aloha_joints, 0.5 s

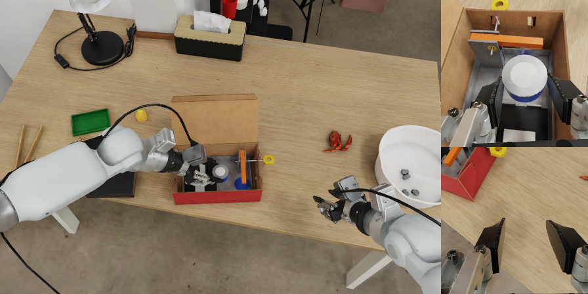R joints 83 35 -133 106 108 -20 -8, 562 -237 153, 53 36 -77, 55 -83 -1, 43. L joints -39 -52 90 -78 -80 14 35, 609 29 97, 22 -68 -70, -95 -33 2, 42. Camera 170 -43 1049, 48 7 -88, 15 -99 0
[-0.682, -0.909, 1.576, -1.367, -1.398, 0.243, 0.611, 0.41, 1.452, 0.607, -2.314, 1.843, 1.889, -0.355, -0.132, 0.43]

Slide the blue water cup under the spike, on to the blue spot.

[-0.623, -1.022, 1.588, -1.194, -1.338, 0.134, 0.764, 0.00, 1.452, 0.607, -2.314, 1.843, 1.889, -0.355, -0.132, 0.44]
